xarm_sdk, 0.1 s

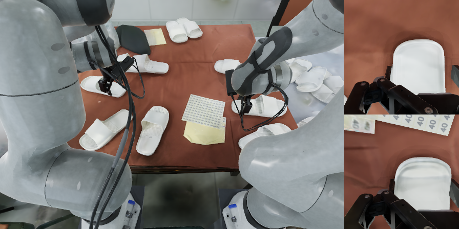R 446 -271 8, 0 0 -100, 100 -7 0, 75. L 534 330 24, -1 1 -100, -91 42 1, 87. Camera -111 12 710, 58 4 -81, 4 -100 -2
right.set_servo_cartesian([445.7, -271.0, 7.5, 179.7, -0.1, 86.1])
right.set_gripper_position(730)
left.set_servo_cartesian([534.4, 330.0, 23.6, 179.4, 0.5, -114.8])
left.set_gripper_position(843)

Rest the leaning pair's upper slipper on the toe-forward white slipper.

right.set_servo_cartesian([445.6, -270.4, 10.5, 179.8, 0.0, 86.3])
right.set_gripper_position(342)
left.set_servo_cartesian([503.3, 346.3, 49.7, 179.3, 0.4, -127.4])
left.set_gripper_position(846)
